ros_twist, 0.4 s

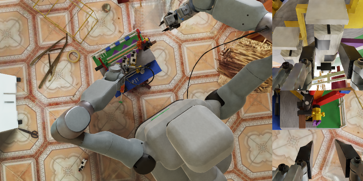R 479 -255 542, 21 45 -87, 98 -5 21, 32. L 457 24 373, 29 -33 -90, 66 75 -6, 30. Camera 223 91 1533, 4 -3 -100, -56 -83 0

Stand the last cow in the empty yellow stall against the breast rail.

right_twist: {linear: {x: 0.000, y: 0.000, z: 0.000}, angular: {x: 0.00, y: 0.00, z: 0.00}}
right_gripper: {position: 0.033}
left_twist: {linear: {x: 0.000, y: 0.003, z: -0.001}, angular: {x: 0.01, y: 0.01, z: 0.00}}
left_gripper: {position: 0.045}
